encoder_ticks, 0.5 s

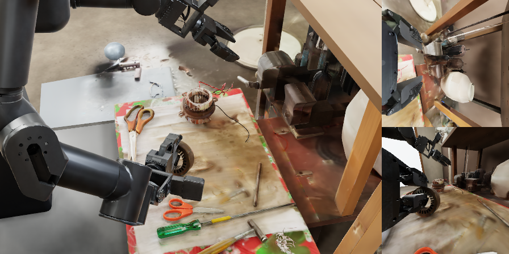R joints 15 -17 16 -70 -66 33 35, 231 -41 88, 47 81 -34, -18 -30 -94, 22. L joints 10 11 -3 -101 7 29 -4, 478 232 183, 81 -11 -58, -14 -99 -1, 82. Camera 102 -855 923, 15 72 -68, 98 -20 0
2213,1855,2227,1255,1294,2423,2450,22,2161,2177,2011,902,2131,2382,2000,82

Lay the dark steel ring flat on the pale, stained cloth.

2204,1762,2286,1091,1305,2464,2316,0,2161,2177,2011,902,2131,2382,2000,82
